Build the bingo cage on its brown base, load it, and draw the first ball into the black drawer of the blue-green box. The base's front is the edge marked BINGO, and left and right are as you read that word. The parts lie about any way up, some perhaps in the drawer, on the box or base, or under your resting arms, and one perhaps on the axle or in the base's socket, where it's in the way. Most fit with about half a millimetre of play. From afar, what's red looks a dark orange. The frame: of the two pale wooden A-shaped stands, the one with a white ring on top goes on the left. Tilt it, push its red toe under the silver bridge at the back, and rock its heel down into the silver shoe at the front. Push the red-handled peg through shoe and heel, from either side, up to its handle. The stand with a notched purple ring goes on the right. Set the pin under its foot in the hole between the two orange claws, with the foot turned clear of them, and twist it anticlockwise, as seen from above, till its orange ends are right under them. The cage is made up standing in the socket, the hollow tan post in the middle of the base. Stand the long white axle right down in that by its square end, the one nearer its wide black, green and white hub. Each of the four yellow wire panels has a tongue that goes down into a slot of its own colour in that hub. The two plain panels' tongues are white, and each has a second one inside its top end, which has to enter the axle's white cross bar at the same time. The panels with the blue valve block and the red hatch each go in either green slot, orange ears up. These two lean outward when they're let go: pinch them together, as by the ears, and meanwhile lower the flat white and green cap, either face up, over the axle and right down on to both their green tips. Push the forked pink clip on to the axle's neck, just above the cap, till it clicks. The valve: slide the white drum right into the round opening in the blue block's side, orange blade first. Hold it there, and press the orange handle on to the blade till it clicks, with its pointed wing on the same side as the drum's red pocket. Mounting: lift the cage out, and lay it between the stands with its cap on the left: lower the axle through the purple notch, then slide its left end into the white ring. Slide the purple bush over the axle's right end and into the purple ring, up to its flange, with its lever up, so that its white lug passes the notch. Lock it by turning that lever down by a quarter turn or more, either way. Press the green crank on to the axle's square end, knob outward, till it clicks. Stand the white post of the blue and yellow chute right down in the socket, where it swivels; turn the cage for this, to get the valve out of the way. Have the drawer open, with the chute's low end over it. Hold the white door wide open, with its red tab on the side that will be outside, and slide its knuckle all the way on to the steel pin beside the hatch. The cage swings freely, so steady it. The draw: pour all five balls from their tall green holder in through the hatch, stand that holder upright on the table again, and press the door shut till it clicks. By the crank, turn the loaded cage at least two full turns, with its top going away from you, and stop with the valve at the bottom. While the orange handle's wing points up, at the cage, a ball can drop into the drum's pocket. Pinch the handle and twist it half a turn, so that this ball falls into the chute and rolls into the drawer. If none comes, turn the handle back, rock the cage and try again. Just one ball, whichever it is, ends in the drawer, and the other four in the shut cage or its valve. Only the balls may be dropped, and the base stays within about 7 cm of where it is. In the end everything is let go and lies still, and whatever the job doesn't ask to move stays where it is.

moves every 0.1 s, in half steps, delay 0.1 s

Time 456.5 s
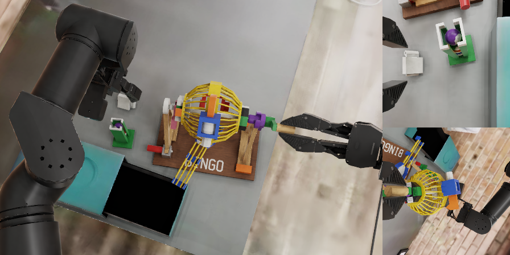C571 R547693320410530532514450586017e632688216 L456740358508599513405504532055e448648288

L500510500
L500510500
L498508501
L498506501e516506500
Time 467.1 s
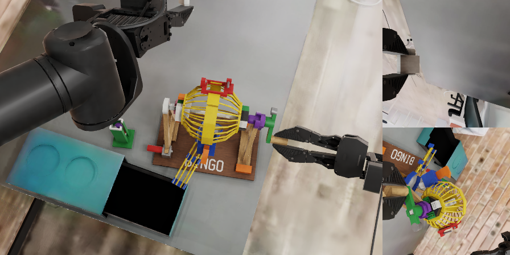C571 R546709319410529532514450585017e627694214 L501663372547562563506427568032e421605266

L577536349504562507490e452506470
L564536350502556507490e460506472
L545532367500546506490e467506478
L530524396501534504490e476506483
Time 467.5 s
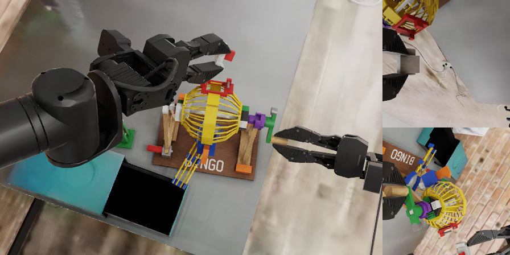C571 R546709319410529532514450585017e627694214 L516670343567563540537425556031e412606260

L517512438499520502490e486504490
L507506475500508500490e495502496
L501500496
hold
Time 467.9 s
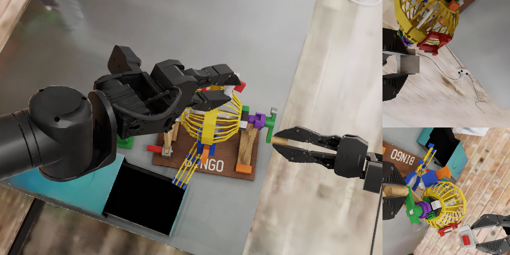C571 R546709319410529532514450585017e627694214 L520672332571564532544426550031e409607258

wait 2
L498502501499502498490
L496504505499504496490
L494508507499504496490
L498508506
